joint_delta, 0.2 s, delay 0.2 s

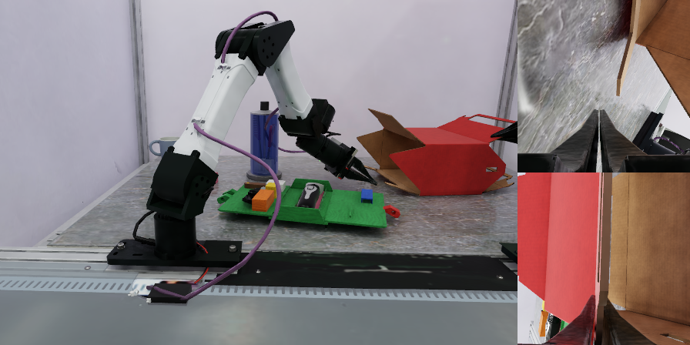R joints -36 109 64 -6 -73 21, 396 -381 140, 70 68 -22, 8 -38 -92, 2. L joints -32 129 79 5 40 -57, 356 -78 34, 11 -84 -54, 6 -53 84, 0. Camera -551 157 300, 96 4 -26, 4 -100 0

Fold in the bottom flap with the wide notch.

R492489483500499492498
